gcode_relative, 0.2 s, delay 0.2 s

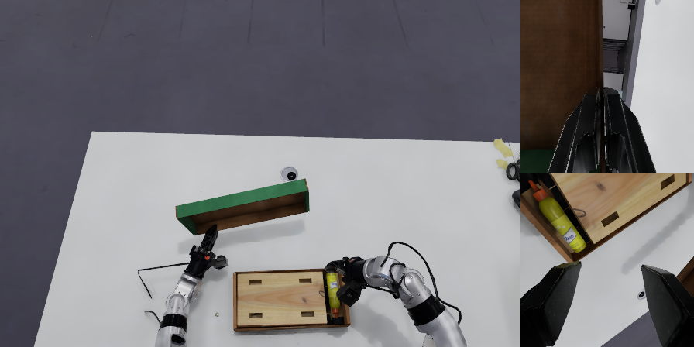R 250 -129 181, 16 41 -90, 41 80 44, 49. L 389 182 105, 92 -37 10, 6 -10 -99, 2. Camera 42 37 1137, 45 2 -89, 1 -100 -2

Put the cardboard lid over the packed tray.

T1 G91 G1 X14.1 Y15.2 Z42.3 A6.6 B7.6 C-10.8 S50.3
T2 G91 G1 X-5.0 Y-13.2 Z6.0 A2.8 B-3.6 C-3.4 S0.0
